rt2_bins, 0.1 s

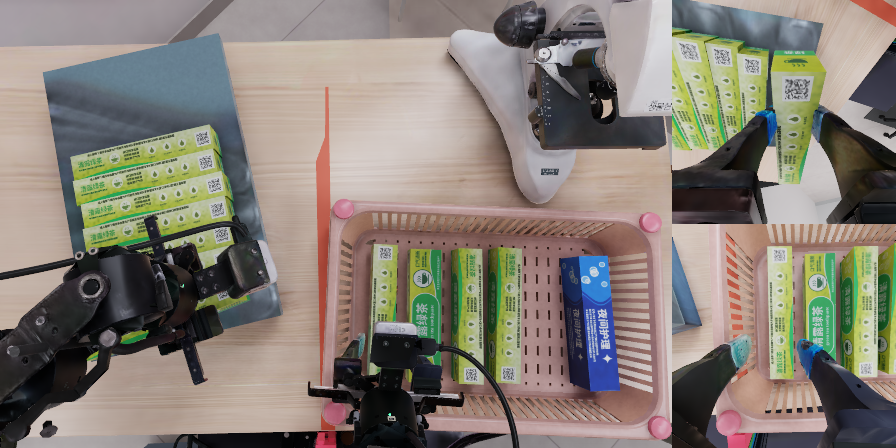R 221 -75 114, 53 -5 -84, -9 -100 1, 46. L 282 131 180, -5 -4 -100, -94 -33 6, 27. Camera 292 -18 714, 13 -1 -99, -3 -100 0

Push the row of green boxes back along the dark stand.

0 128 128 127 128 128 128 132 125 129 123 130 127 124 255
